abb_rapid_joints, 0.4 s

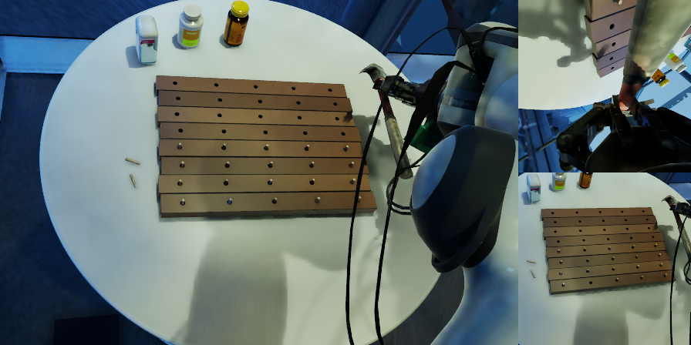R joints -26 41 -4 -95 77 137 -75, 722 -267 142, 68 37 -64, -1 87 50, 24. Camera 105 192 850, 48 -22 -85, -6 -98 21
MoveAbsJ [-25.5,40.7,-3.8,-95.3,77.1,136.6,-74.8], vmax, fine, tool0;
g_MoveTo 23.6;

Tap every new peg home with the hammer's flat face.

MoveAbsJ [-22.6,51.8,-5.5,-82.0,75.1,146.1,-80.0], vmax, fine, tool0;
g_MoveTo 0.1;
